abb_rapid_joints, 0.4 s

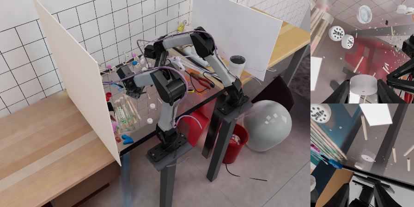R joints 24 135 107 -70 -44 43, 338 54 85, -38 60 -71, -46 -78 -42, 26. L joints 3 84 45 -20 30 -29, 336 161 115, 47 -48 -74, 23 -74 63, 29. Camera -520 706 1072, 55 -42 -73, -61 -79 0
T_ROB_R: MoveAbsJ [24.4,134.6,107.3,-70.2,-44.5,43.1], vmax, fine, tool0;
T_ROB_R: g_MoveTo 26.1;
T_ROB_L: MoveAbsJ [2.9,83.9,44.9,-20.1,30.4,-29.3], vmax, fine, tool0;
T_ROB_L: g_MoveTo 29.2;

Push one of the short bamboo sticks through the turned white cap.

T_ROB_R: MoveAbsJ [27.8,128.8,103.2,-71.0,-23.8,55.3], vmax, fine, tool0;
T_ROB_R: g_MoveTo 22.6;
T_ROB_L: MoveAbsJ [-0.7,98.4,58.7,-37.3,21.0,-41.2], vmax, fine, tool0;
T_ROB_L: g_MoveTo 25.6;
